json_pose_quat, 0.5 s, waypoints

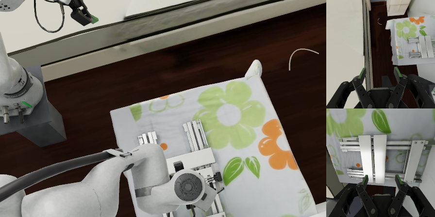R 477 -238 134, 5 11 -99, 1 -99 -11, 90. L 348 325 389, 48 0 -88, -4 -100 -2, 91. Camera 375 -351 1439, 8 28 -96, 96 -27 0
{"right": {"position": [0.477, -0.238, 0.134], "rotation": [0.056, -0.998, -0.003, -0.026], "gripper": 0.090}, "left": {"position": [0.348, 0.325, 0.389], "rotation": [0.004, -0.969, 0.019, -0.245], "gripper": 0.091}}

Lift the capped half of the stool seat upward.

{"right": {"position": [0.495, -0.223, 0.076], "rotation": [0.046, -0.999, 0.007, 0.001], "gripper": 0.091}}
